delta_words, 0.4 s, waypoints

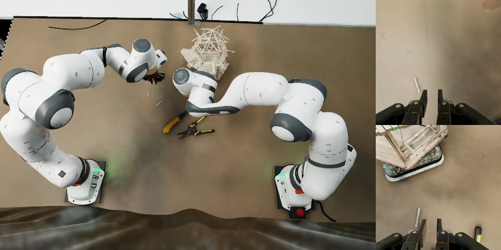R 22 1182 562, 17 96 20, 78 -1 -63, 20. L -193 1148 634, 0 100 7, 99 1 -11, 20. Camera 1273, -1 95 32, 100 1 0

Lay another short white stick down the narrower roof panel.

R left 38 down 47 away 16 tipaway 2 cw 8 tipright 2 close 1 L left 51 down 80 near 16 tipnear 4 ccw 17 tipright 1 open 1
